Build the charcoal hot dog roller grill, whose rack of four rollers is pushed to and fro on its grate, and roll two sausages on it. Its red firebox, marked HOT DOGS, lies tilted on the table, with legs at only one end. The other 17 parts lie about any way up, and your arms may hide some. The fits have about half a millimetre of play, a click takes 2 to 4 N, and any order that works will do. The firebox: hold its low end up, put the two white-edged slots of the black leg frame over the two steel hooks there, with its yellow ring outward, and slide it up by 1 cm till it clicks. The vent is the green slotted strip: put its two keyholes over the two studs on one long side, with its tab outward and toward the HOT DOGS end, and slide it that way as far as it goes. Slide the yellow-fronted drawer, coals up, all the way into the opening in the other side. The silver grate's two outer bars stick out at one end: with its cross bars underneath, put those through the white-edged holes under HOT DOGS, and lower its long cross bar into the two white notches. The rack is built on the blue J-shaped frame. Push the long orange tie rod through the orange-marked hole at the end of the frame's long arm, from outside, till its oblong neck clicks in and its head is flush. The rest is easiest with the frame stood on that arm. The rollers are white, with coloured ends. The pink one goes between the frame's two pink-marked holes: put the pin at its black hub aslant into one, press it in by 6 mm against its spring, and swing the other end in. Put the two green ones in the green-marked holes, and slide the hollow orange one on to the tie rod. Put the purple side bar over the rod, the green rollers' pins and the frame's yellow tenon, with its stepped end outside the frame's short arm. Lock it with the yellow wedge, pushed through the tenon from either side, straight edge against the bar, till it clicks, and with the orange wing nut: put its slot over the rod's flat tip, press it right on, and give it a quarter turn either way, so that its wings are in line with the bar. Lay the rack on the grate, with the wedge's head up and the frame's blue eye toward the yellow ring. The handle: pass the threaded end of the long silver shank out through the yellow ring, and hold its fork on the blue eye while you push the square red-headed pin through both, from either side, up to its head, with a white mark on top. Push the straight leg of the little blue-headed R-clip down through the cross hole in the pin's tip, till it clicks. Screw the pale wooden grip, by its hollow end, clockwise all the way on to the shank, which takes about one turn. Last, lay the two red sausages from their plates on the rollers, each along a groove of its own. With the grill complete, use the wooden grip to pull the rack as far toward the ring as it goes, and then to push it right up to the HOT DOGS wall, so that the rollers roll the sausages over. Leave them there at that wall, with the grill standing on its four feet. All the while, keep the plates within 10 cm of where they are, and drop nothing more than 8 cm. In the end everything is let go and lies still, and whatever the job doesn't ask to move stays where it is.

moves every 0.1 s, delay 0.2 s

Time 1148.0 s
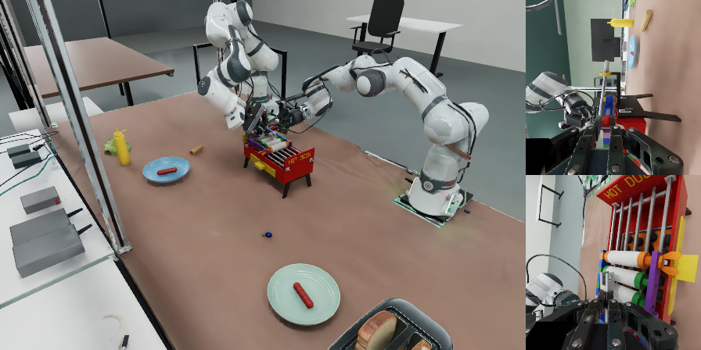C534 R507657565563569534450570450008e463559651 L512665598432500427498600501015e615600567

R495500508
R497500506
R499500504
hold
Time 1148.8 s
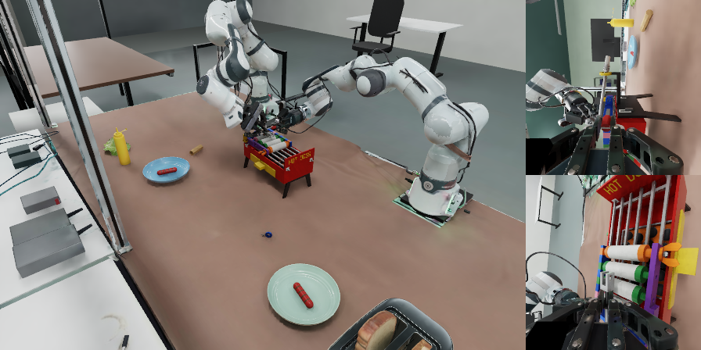C534 R505657567564570533449570450008e463557653 L512665598432500427498600501015e615600567

hold
R496500505499500499493
R492500510498499498493
R488500515
R486500518498500499493
R486500519498500499493
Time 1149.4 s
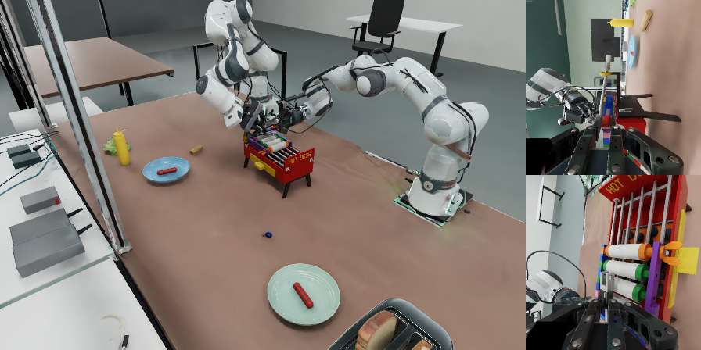C534 R504657568564569533451570449008e462556654 L512665598432500427498600501015e615600567

R487500520498500499493
R488500519
R489500519498500499493
R490501517
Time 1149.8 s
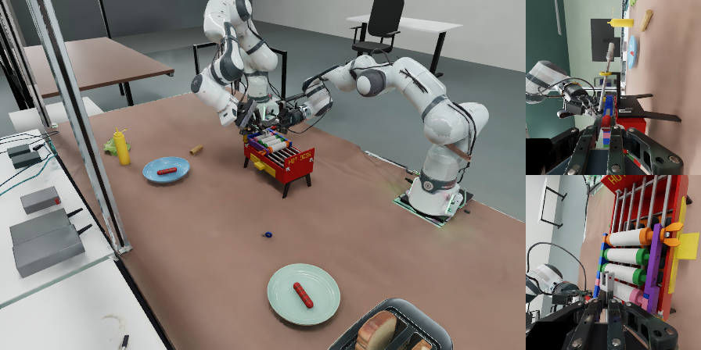C534 R500658573565569532452570447008e462553658 L512665598432500427498600501015e615600567

R490501517
R491502516
R491502515
R491502515
